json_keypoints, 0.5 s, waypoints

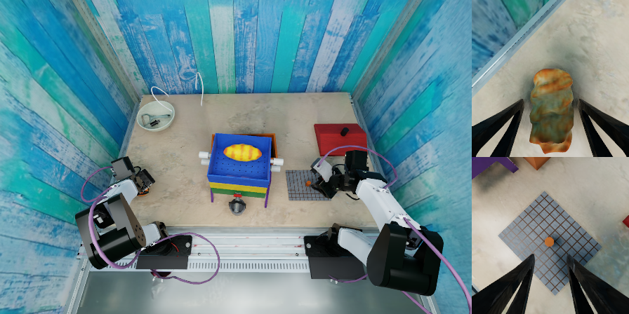R 225 -275 60, 36 35 -87, 71 -71 1, 43. L 233 452 22, 37 34 -87, 68 -73 1, 80. Camera -108 22 852, 49 3 -87, 1 -100 -2
{"right": {"points": [181.8, -316.3, 164.3, 202.2, -252.2, 60.1, 246.9, -296.9, 60.5]}, "left": {"points": [188.0, 412.1, 125.3, 266.7, 415.8, 22.0, 198.6, 489.1, 21.1]}}

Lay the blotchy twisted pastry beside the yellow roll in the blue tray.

{"right": {"points": [181.8, -316.3, 164.5, 201.8, -251.9, 60.2, 247.1, -297.3, 60.5]}, "left": {"points": [188.0, 412.1, 125.3, 241.4, 443.0, 21.6, 224.0, 461.8, 21.4]}}
